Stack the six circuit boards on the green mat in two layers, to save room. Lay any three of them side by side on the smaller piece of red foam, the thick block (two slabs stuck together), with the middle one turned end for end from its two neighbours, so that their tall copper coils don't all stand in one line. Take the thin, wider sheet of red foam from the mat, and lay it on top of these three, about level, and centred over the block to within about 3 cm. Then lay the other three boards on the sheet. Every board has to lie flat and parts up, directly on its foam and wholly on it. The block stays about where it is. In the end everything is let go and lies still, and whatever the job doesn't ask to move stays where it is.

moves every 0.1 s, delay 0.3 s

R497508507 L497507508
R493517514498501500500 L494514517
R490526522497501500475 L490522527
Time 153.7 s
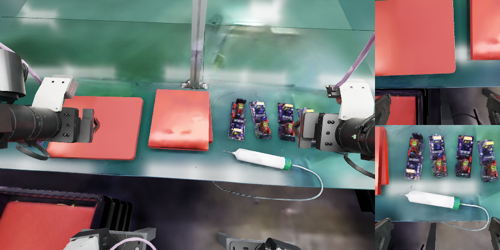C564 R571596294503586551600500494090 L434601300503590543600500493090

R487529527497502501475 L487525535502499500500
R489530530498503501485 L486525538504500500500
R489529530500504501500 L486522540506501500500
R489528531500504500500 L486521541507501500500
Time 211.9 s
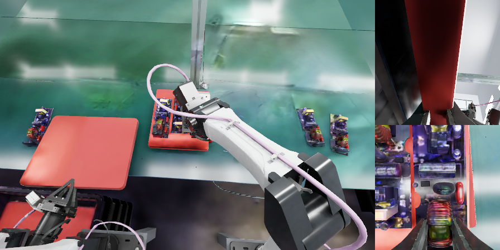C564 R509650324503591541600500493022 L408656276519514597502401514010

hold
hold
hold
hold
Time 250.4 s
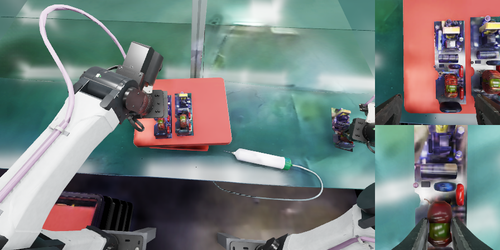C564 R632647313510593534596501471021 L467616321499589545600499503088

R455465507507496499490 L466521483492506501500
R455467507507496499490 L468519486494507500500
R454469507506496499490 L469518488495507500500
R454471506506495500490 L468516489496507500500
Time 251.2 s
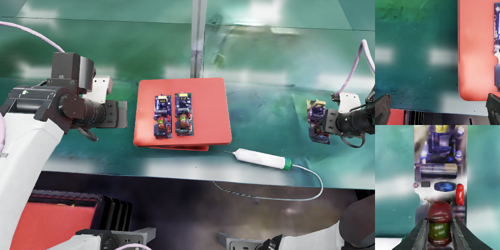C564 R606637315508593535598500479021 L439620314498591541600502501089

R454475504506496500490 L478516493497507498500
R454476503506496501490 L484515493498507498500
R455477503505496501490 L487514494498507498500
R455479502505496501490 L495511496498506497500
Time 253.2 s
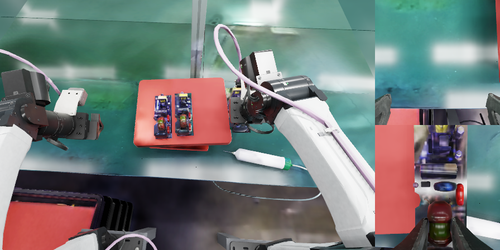C564 R537625319501593537600499500021 L424627310502592540600500494089

R474491508505500502490
R478490509505500502490
R480491508505500502490
R481491507505499502490
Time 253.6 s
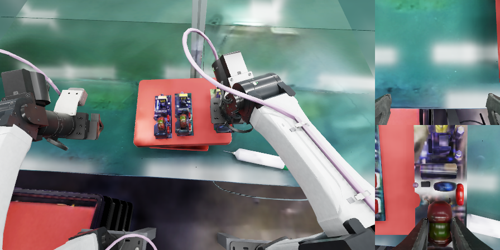C564 R525626319500593536600499502021 L424627310502592540600500494089

R485490507505499502490
R486489508505499502490
R486489508505499502490
R485490507505498502490
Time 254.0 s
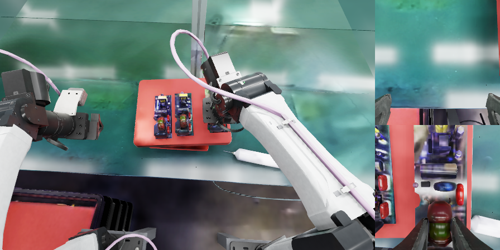C564 R521627320501593536600499502021 L423627310502592540600500495089

R484491506505498502490
R485491506505498502490
R488490507505499502490
R490489508505499503490
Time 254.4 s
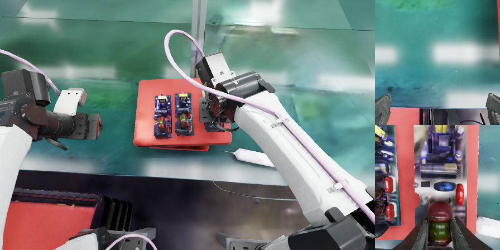C564 R519627320501593537600498502021 L423627310502592540600500495089

R492488508505499503490
R492488508505499503490
R493488508505499503490
R493488508505498502490
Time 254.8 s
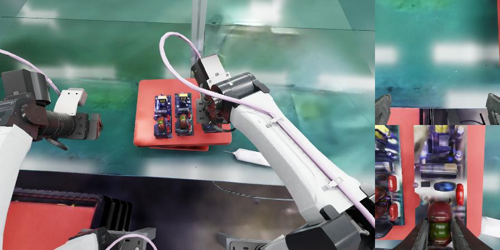C564 R518628320501593536600498502021 L423627310502592540600500495089

R493489507505498502490
R494492505504499502490
R496496502
R498497501
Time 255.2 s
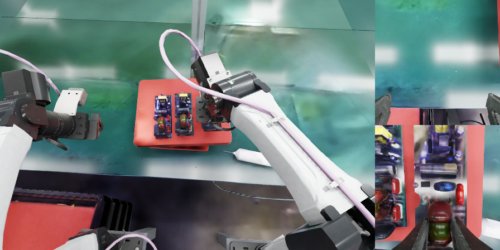C564 R517626321500592538600499502021 L423627310502592540600500495089

R500498500
hold
hold
R501499499
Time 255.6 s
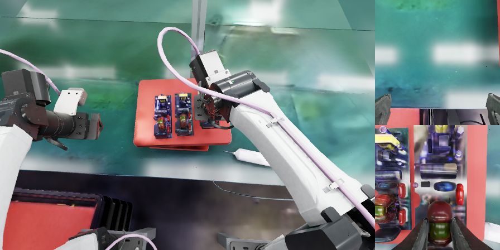C564 R516626322499592540600500503021 L423627310502592540600500495089

R501499499
R501499499
R501499499
R501499499
R501499499
hold
R499507498
R497513498500499500490
R497514498
R497514500
R497511502
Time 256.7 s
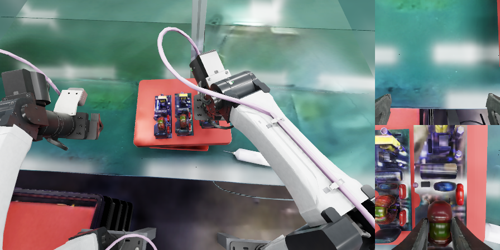C564 R516626322498591541600500503021 L423627310502592540600500495089

R498511502
R498511501
R499511501
R499510501
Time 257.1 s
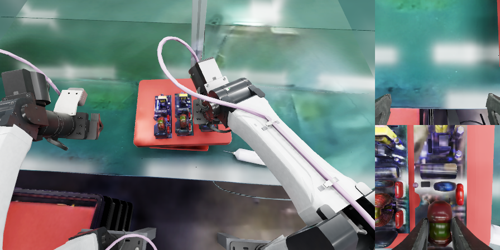C564 R515631322498592540600500503021 L423627310502592540600500495089

R499510501
R499507501
R499505501
R499503501
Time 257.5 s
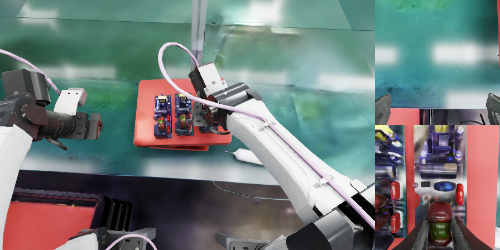C564 R515634322498592540600500503021 L423627310502592540600500495089

R499503500
R499503499
R500503499
R500503499
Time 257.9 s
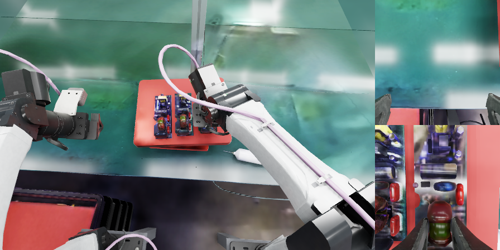C564 R515634322498591541600501503021 L423627310502592540600500495089

R499502499
hold
hold
hold
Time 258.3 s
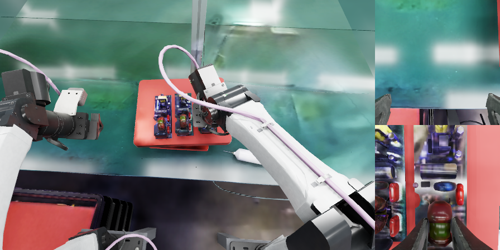C564 R515635322498591541600501503021 L423627310502592540600500495089

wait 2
R500503500
R499506500500499500490
R499509500
R499509500
R498507501
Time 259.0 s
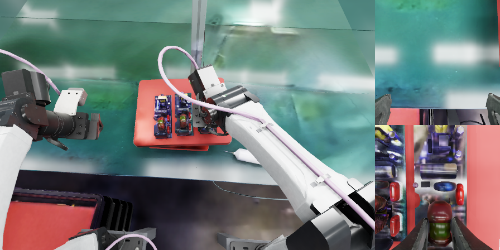C564 R515636322498591541600500504021 L423627310502592540600500495089

R498505502
R498504502500499500529
R499503501500499500529
R499503500499499500522
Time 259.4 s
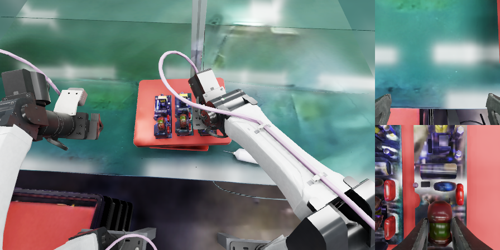C564 R515638322498591541600500504021 L423627310502592540600500495089

R501503497
R501496496497500499500
R502489495497500499500
R501475496497500499500
